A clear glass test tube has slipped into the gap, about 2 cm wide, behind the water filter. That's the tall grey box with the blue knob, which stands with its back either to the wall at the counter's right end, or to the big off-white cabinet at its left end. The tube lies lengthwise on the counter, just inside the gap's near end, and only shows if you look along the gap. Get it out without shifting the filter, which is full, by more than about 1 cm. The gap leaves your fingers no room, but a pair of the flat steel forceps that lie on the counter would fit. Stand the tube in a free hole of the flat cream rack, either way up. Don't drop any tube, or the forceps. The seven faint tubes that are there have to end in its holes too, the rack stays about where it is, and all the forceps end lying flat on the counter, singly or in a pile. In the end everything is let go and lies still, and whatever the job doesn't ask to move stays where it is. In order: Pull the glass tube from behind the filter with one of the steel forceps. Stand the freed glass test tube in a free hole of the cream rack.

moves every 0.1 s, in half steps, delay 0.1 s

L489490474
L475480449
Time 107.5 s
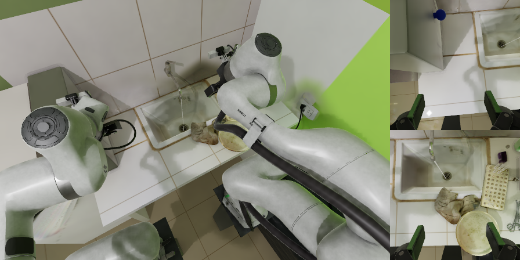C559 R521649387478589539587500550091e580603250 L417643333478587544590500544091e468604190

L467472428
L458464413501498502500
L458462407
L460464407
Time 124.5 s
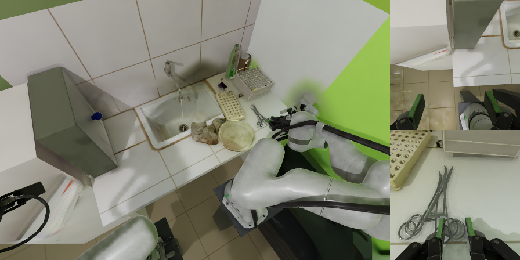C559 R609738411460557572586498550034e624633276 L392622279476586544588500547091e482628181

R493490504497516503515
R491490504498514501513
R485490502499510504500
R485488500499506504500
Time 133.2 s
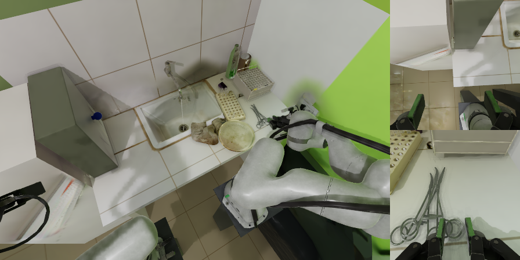C559 R612738413464557574590500544038e625634277 L392622279476586544588500547091e482628181

R503496511
R504498514
R504498514
R505498512
R505498512
R505498512
R505498512
R505498510
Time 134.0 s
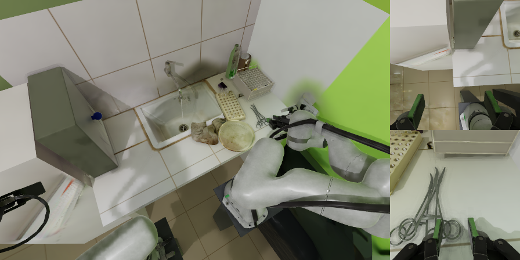C559 R611738414463557573589500545042e625634278 L392622279476586544588500547091e482628181

R507498506
R505498504
R506496500
R505496497
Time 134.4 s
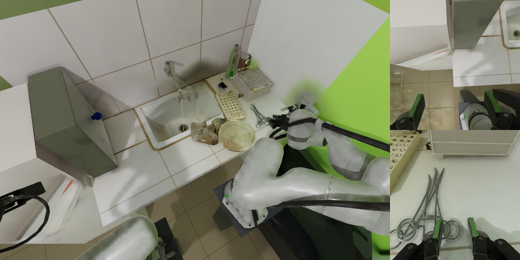C559 R612738415463557573589500545042e626634279 L392622279476586544588500547091e482628181

R503496497
R501496496
R499496498
R499496498
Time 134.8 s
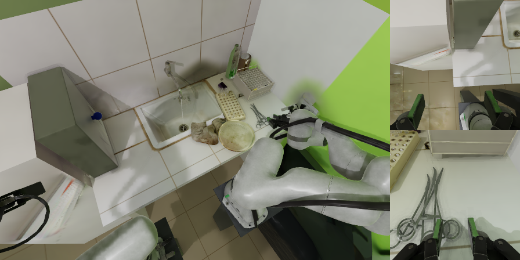C559 R612738415464558573590500545042e626634279 L392622279476586544588500547091e482628181

R498496499
R496496499
R496496499
R496496499
R496496499
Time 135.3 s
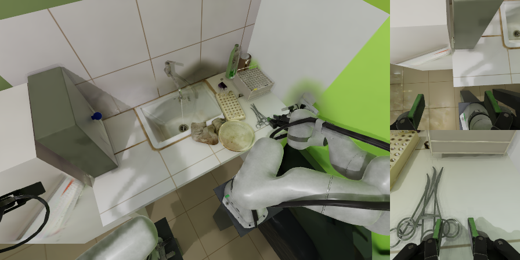C559 R612738414464558573590500544042e626633279 L392622279476586544588500547091e482628181

R498496499
hold
hold
hold
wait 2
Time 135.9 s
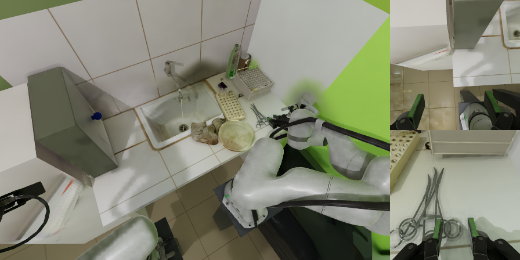C559 R612738414464558573590500544042e625633279 L392622279476586544588500547091e482628181

hold
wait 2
R499500502502500501490
R499500502502500501490
R499500502502500501492
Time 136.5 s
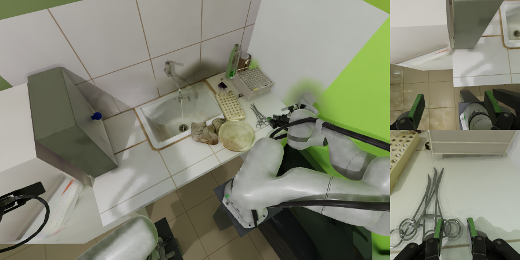C559 R612737414464558573590500544032e625633279 L392622279476586544588500547091e482628181

hold
hold
hold
hold
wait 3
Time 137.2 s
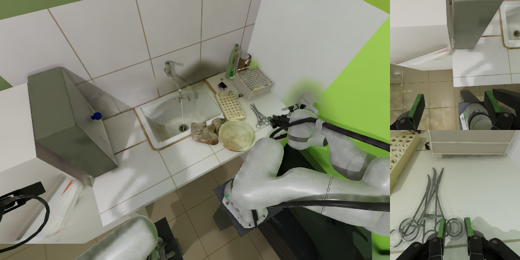C559 R612737414464558573590500544032e625633279 L392622279476586544588500547091e482628181

R499502504
R499502504
R498502506
R498502508
